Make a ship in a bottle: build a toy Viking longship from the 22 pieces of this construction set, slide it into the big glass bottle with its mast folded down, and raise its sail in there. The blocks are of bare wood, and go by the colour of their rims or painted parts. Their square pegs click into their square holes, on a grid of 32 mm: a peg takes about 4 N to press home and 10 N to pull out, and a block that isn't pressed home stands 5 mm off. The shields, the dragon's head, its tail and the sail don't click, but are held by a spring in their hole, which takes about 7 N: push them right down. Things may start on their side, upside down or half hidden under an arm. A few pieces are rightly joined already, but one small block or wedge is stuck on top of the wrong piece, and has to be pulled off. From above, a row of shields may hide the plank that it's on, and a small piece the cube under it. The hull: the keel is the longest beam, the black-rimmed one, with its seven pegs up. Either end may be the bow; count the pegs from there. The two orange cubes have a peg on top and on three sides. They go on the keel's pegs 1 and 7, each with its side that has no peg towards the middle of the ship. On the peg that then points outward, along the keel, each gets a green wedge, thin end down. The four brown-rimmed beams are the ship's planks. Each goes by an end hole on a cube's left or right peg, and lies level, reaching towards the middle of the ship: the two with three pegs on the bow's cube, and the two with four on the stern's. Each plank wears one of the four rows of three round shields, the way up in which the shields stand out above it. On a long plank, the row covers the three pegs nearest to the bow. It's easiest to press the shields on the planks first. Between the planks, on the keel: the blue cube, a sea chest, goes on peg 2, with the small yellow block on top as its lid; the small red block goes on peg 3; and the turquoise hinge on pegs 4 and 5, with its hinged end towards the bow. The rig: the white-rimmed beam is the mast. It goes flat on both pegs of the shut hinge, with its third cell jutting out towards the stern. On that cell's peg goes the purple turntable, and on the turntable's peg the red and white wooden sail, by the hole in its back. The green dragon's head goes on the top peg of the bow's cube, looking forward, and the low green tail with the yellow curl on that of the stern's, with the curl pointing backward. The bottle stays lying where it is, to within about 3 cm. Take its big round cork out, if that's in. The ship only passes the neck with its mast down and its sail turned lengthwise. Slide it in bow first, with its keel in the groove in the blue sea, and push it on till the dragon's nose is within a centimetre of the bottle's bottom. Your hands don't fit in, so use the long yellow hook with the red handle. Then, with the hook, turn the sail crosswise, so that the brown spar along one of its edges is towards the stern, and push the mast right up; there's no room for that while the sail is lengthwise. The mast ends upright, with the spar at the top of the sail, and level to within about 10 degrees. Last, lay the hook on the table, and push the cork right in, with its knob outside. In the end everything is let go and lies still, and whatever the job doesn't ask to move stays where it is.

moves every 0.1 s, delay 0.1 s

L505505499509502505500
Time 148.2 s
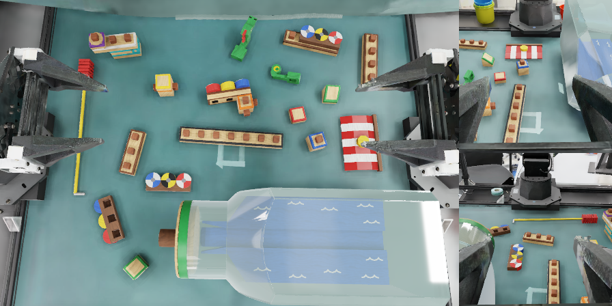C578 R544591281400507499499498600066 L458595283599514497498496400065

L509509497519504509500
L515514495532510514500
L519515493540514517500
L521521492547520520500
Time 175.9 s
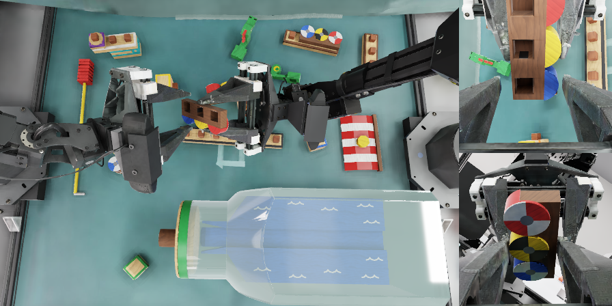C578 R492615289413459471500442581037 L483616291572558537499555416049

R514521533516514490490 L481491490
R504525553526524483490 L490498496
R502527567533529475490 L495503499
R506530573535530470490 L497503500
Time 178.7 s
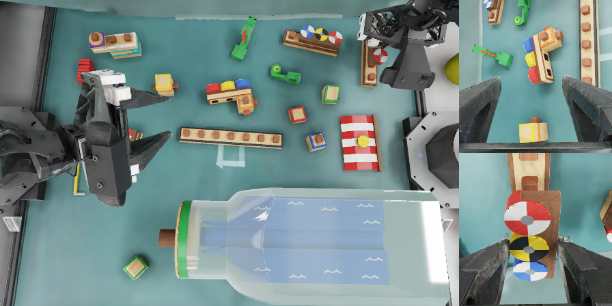C578 R583652343501596528401498512037 L477612288572559537498555417049

R508509497497500496490
R508509497497500497490
R507507497497501497490
R506506497498500497490
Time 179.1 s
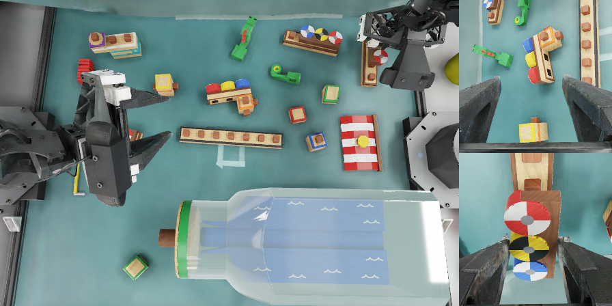C578 R584653343502596526401499512037 L477612288572559537498555417049

R504504498
R502502499
hold
hold
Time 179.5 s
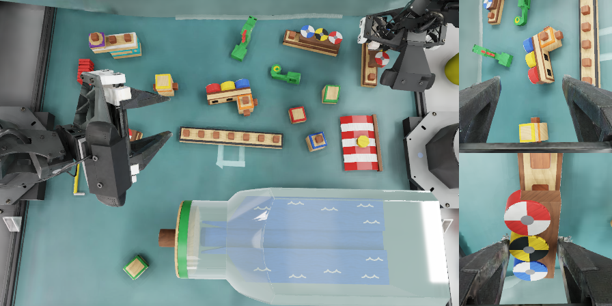C578 R584654342504597525401501512037 L477612288572559537498555417049

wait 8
R501501502
R502502503
R502504502
R501505501
R500504500
R500502501
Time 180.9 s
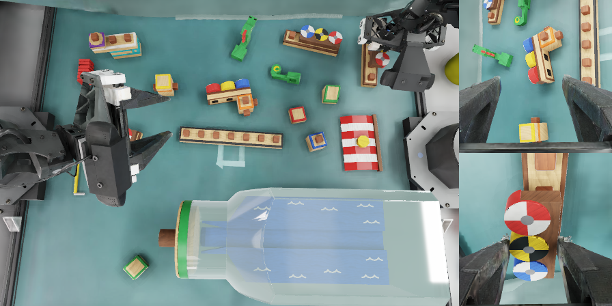C578 R585656343504597525401501512037 L477612288572559537498555417049

hold
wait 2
R500502500
R500503500
R500505500500500500490
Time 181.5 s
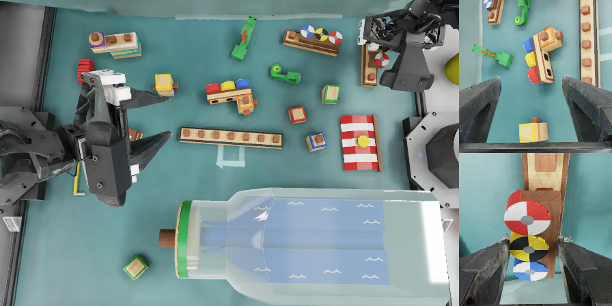C578 R585656343504597525401501511037 L477612288572559537498555417049

R501506499
R501506500499500499490
R501507499
R502508497498500499490
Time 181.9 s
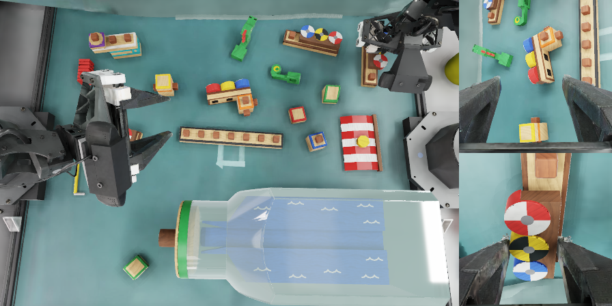C578 R585658343505597525401502511037 L477612288572559537498555417049

R503508496498500498490
R505508494497500498490
R506509493497501498490
R507510492497501498490
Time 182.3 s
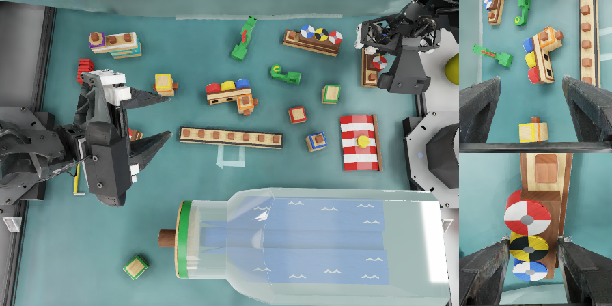C578 R585659343505597524401503510037 L477612288572559537498555417049

R508512491496501497490
R500500500500500500490
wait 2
R502502499
R501502498499500500514
R501501498499500500514
R501491497500500499512
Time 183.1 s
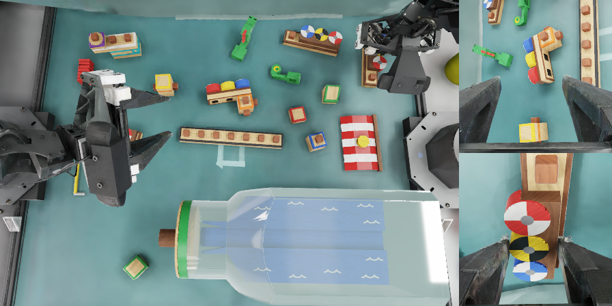C578 R585659343505597524401503510043 L477612288572559537498555417049

R499480495
R485469489499510504500
R469463484498519508500
R450469478497530512500
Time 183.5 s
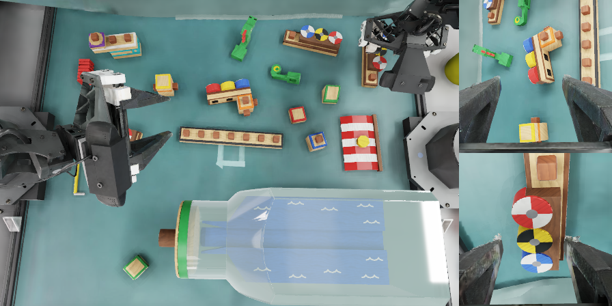C578 R584654340507597521402503519050 L477612288572559537498555417049

R440478474495537513500
R435486468494541513500
R436492464492542511500
R438494458492541509500
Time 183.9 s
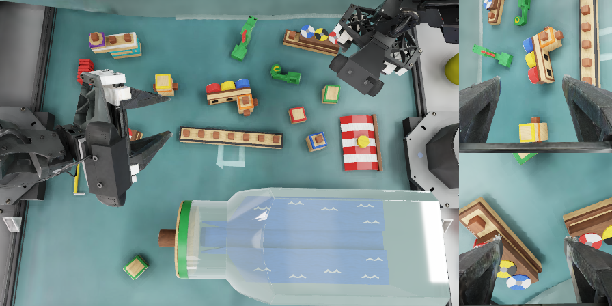C578 R562647328501599512428492569050 L477612288572559537498555417049

R441494454491541507500
R449494454492536505500
R455494456493531503500
R468501467495522502500
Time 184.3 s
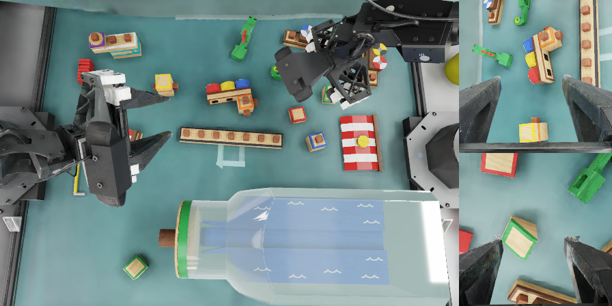C578 R547647315501600504465497594050 L477612288572559537498555417049

R476507476497515502500
R484509485498507502500
R488508490499502503500
R490507492499500503500
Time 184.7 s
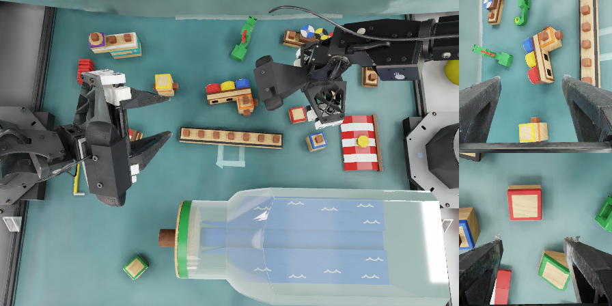C578 R540651308502600500482500598050 L477612288572559537498555417049

R493506492
R495503493
R496500495
R497498496
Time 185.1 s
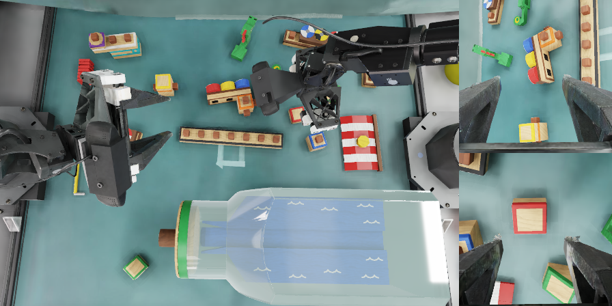C578 R539653307500600499481501598050 L477612288572559537498555417049

R496497497
R497498497
R497498496
R497497498
R498497499
R498497500
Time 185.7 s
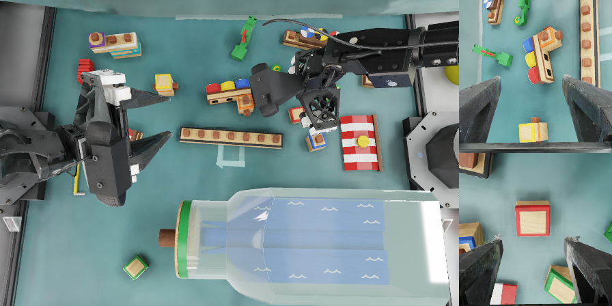C578 R539653306500600499481501598050 L477612288572559537498555417049

R498498500
hold
hold
hold
R499498500
R499498500
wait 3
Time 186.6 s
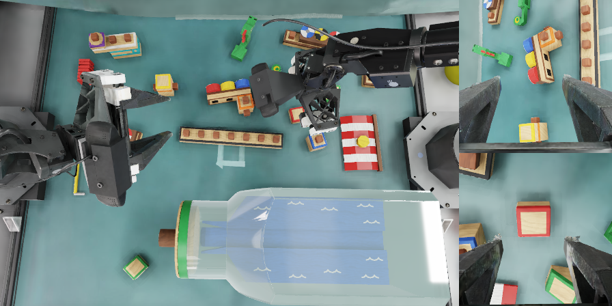C578 R538653306499600499482501598050 L477612288572559537498555417049

hold
R499514501
R497527500
R499533500
R503532499
R504522499
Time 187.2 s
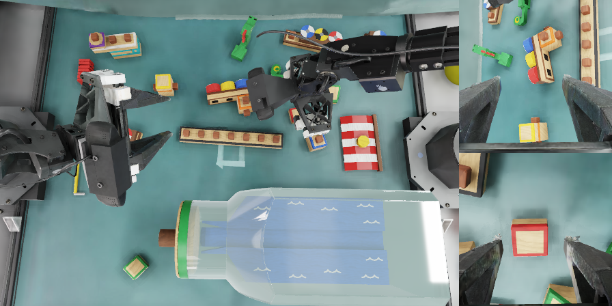C578 R536659306497600500482500598050 L477612288572559537498555417049

R505514499
R505508499
R505507499
R505507499
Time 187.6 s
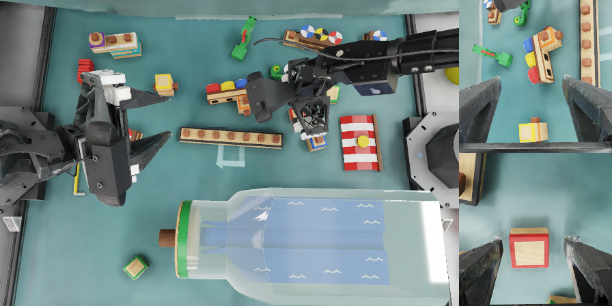C578 R536662306497600500482500598050 L477612288572559537498555417049

R504505499
R502503500
R501502500
R501501501500500499460
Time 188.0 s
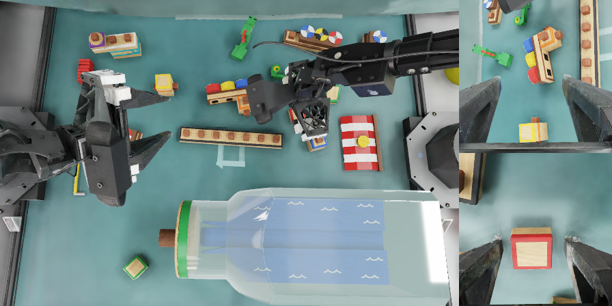C578 R537663306499600499482501598050 L477612288572559537498555417049

R501500500500500500460
R500500500500500500464
R500500500500500500471
R500499500500500500471
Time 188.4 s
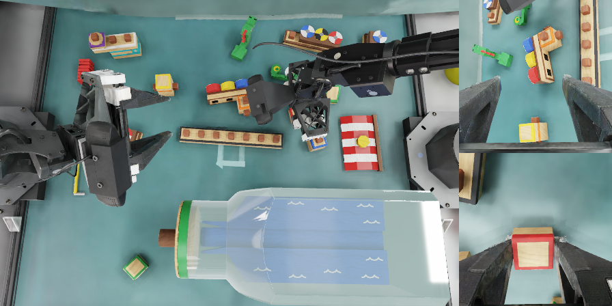C578 R537664306499600499482501598030 L477612288572559537498555417049

R500500500500500500471
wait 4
R499488500 L493506505495494501500
R498476500 L486512511490489503500
R484464500500502501490 L474520515483481506500
R468456501501504503490 L465526519478475509500
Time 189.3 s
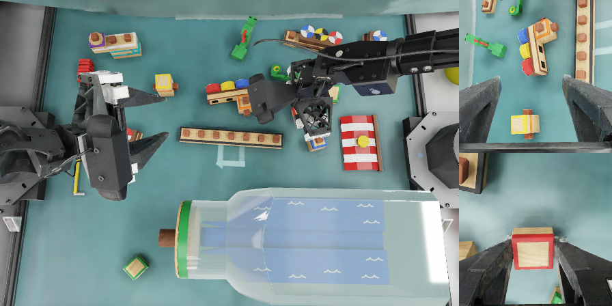C578 R538660306502600498482502598030 L474614289568563537502549413049

R452462498501506503490 L456531514473469511500
R441468495501507503490 L450535508468466513500
R437477491501508503490 L448533496465466514500
R437481488501508502490 L450530487464467513500
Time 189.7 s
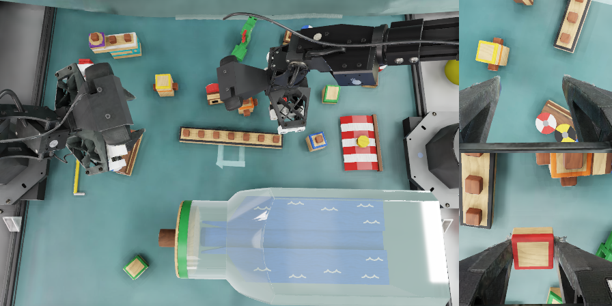C578 R522649305500600499491501600030 L460624293544583533531520407049

R440482485501508502490 L458523479468472512500
R442483483501509503490 L466517476471477510500
R450485482501508503490 L475510477476482508500
R457487482501506503490 L481507481480485507500
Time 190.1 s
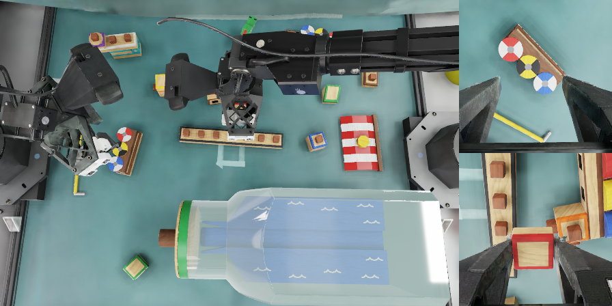C578 R503645301499600500504500600030 L447631286525596509559492420049

R470500488500504503490 L488504489489492505500
R480512493500502503490 L493503495495496503500
R489515494 L496503499
R492513493499499501490 L498503501
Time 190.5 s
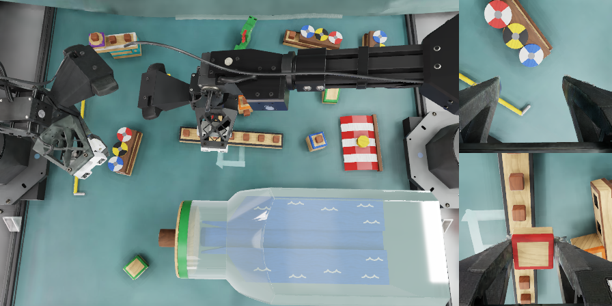C578 R494648297499600501509499600030 L444632283521598499567485427049

R495510491 L498503501
R496509490 L498503501
R496502493 L498503501
R497499496 L499502501
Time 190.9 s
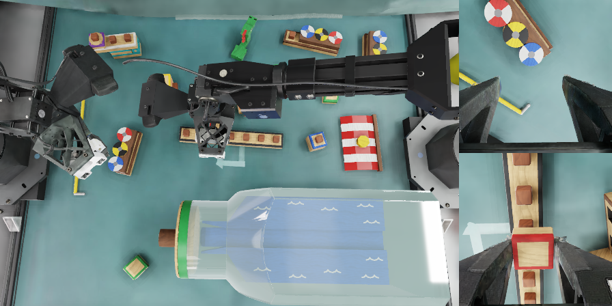C578 R493654295499600500508500600030 L443632283520598498567485427049

R497497498 L499502501
R498497499 L499502500
R497495498
R497495499
R498495499
R498495499
R498495499
R498496499
R498495499
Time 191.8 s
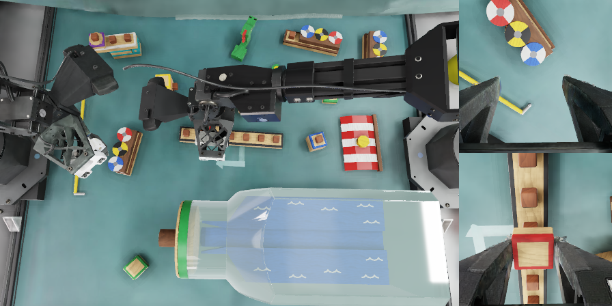C578 R493654294499600500508500600031 L443632283520598498568485428049

R499497500
R498497500
R499497501
R499497500
R499497501
R499497500
R500498501
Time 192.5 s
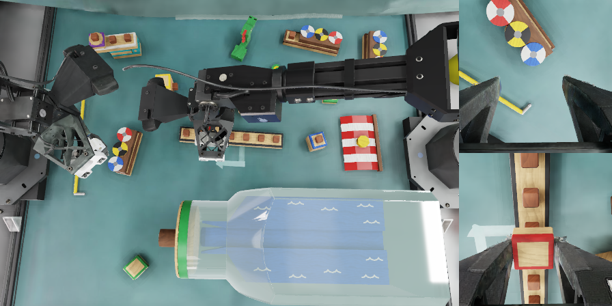C578 R493654294498600500508500600031 L443632283520598498568485428049

hold
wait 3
R500504499499500499490
R500507499
R500508499
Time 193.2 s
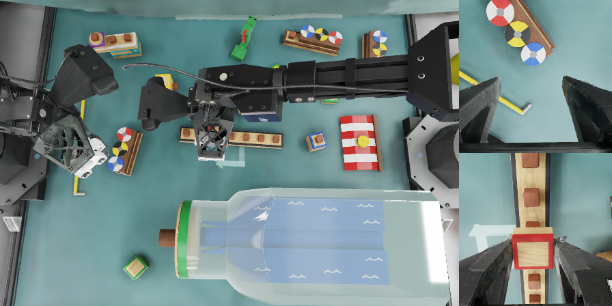C578 R493653294498600499508501600031 L443632283520598498568485428049

R501511500
R502511500
R502511500
R503511500
